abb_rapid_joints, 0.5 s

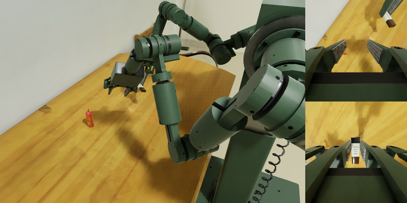R joints 155 -120 56 58 19 -104 -89, 524 -35 123, 26 22 -94, -58 -74 -34, 23. L joints -112 -109 129 -120 5 108 20, 525 142 169, 53 -37 -76, -78 -57 -27, 56. Camera 76 763 656, 35 -74 -58, -90 -43 0
T_ROB_R: MoveAbsJ [155.0,-119.6,55.7,58.3,18.9,-103.5,-89.2], vmax, fine, tool0;
T_ROB_R: g_MoveTo 22.6;
T_ROB_L: MoveAbsJ [-111.8,-109.0,129.0,-119.8,5.2,107.8,20.1], vmax, fine, tool0;
T_ROB_L: g_MoveTo 56.0;

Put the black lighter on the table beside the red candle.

T_ROB_R: MoveAbsJ [156.3,-122.5,53.4,54.9,16.7,-97.4,-71.2], vmax, fine, tool0;
T_ROB_R: g_MoveTo 15.5;
T_ROB_L: MoveAbsJ [-107.4,-113.0,153.0,-116.1,22.1,107.2,10.4], vmax, fine, tool0;
T_ROB_L: g_MoveTo 58.0;
